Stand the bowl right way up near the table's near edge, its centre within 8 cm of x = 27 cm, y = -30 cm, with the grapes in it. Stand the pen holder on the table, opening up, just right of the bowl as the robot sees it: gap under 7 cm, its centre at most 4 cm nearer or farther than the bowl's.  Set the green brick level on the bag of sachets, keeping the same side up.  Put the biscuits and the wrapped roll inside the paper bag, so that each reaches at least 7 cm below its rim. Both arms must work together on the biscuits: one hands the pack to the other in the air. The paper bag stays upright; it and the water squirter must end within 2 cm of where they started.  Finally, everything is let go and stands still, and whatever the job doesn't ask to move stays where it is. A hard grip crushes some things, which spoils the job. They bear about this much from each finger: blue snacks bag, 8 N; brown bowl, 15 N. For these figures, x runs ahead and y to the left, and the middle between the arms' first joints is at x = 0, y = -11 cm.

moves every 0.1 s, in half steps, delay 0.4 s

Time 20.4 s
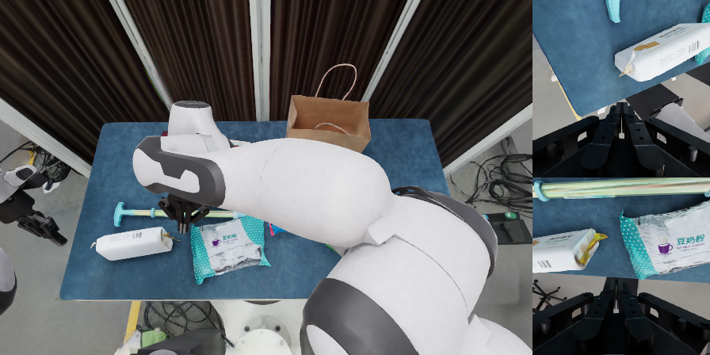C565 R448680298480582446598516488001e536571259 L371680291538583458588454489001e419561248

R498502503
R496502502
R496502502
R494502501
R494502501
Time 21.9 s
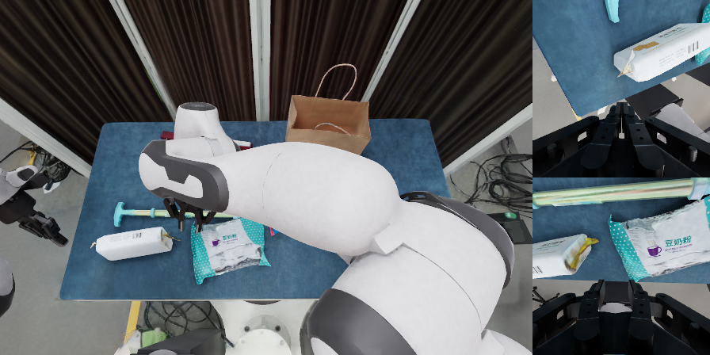C565 R455681300481584450598513485039e538567254 L372680290537582458588454489001e419561247

R593482482514512491520
R596486484516512492512
R605486485517514490500
R589488486514512491500
R592490486514512491500
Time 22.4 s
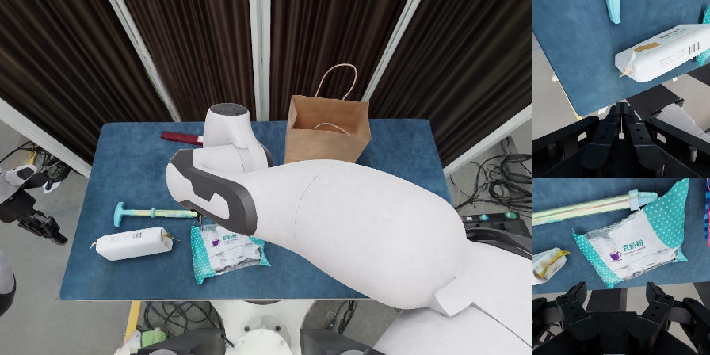C565 R474678300483590461597509477083e545558241 L371680291537583458589455489001e419561248

R597492487514512491500
R607496487515512489500
R585496488513508489500
R590500489513508489500
R594504490515506489500
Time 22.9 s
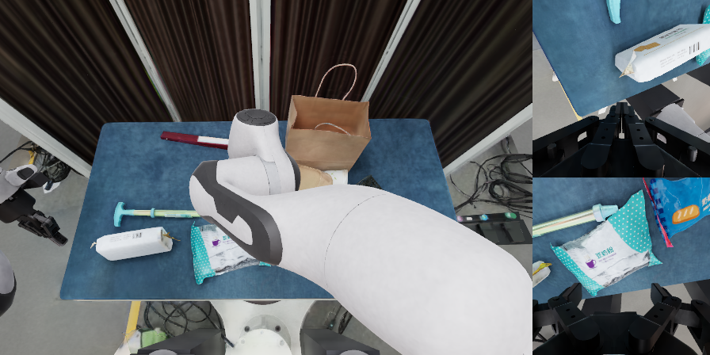C565 R487677300484594469595506470085e548554232 L371680291537583458589455489001e419561248

R602508490515508489500
R613512489514508488500
R615514488514508488500
R608516488513506489500
R605520488513504489500
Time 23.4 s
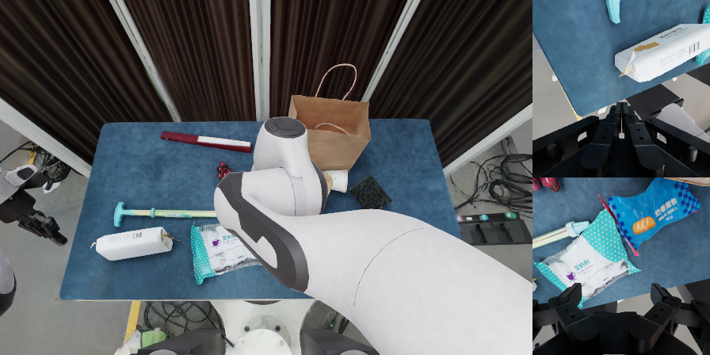C565 R501678300486596477593504464085e550551223 L371680291537583458588455489001e419561248

R605524488513504489500
R598524488512504491500
R601524487512504491500
R604526487512504491500
R595524488512502491500
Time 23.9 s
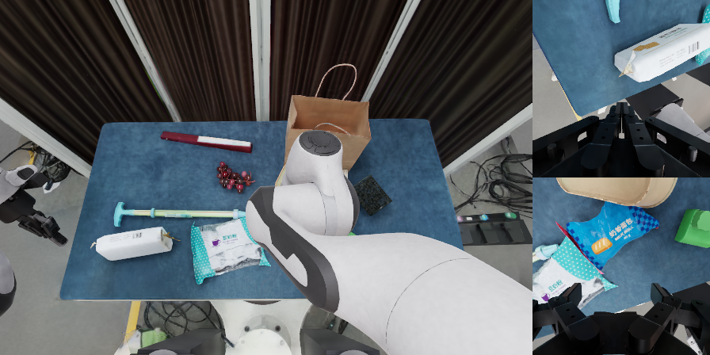C565 R519681300490598485590502457085e553550217 L372680291537582457588455489001e419561248

R598526488509504492500
R600526489510504490500
R595524488509502492500
R588522488509502492500
R575518488508502493500
